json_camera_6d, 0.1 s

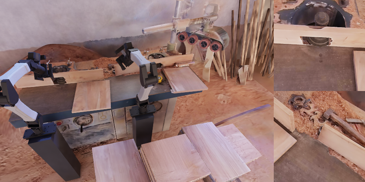R -87 -197 1247, -42 10 90, 66 -64 39, 73. L -669 -90 1153, -9 10 99, 98 -16 11, 73. Camera 927, 0 -72 -69
{"right": {"position": [-0.087, -0.197, 1.247], "rotation": [-0.620, -0.757, -0.206, 0.660, -0.645, 0.385], "gripper": 0.073}, "left": {"position": [-0.669, -0.090, 1.153], "rotation": [-0.167, -0.982, 0.088, 0.982, -0.157, 0.106], "gripper": 0.073}}

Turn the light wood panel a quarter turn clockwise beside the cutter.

{"right": {"position": [-0.103, -0.163, 1.252], "rotation": [-0.762, -0.587, -0.273, 0.433, -0.776, 0.458], "gripper": 0.073}, "left": {"position": [-0.643, -0.063, 1.179], "rotation": [-0.196, -0.960, 0.199, 0.977, -0.175, 0.119], "gripper": 0.073}}
